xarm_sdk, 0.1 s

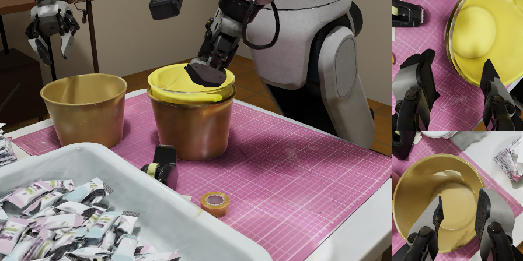R 519 -116 171, 39 68 -62, 76 -62 -19, 35. L 392 156 185, 12 -49 -87, -69 -67 28, 46. Camera 857 654 416, -60 -66 -45, -74 67 -1
right.set_servo_cartesian([519.3, -116.3, 170.9, -162.9, -49.6, 37.9])
right.set_gripper_position(249)
left.set_servo_cartesian([392.3, 155.6, 184.6, 162.4, -24.7, -38.6])
left.set_gripper_position(327)

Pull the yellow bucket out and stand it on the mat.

right.set_servo_cartesian([484.3, -104.9, 168.8, -161.8, -54.5, 38.5])
right.set_gripper_position(286)
left.set_servo_cartesian([394.2, 151.9, 185.7, 162.1, -21.7, -38.5])
left.set_gripper_position(319)
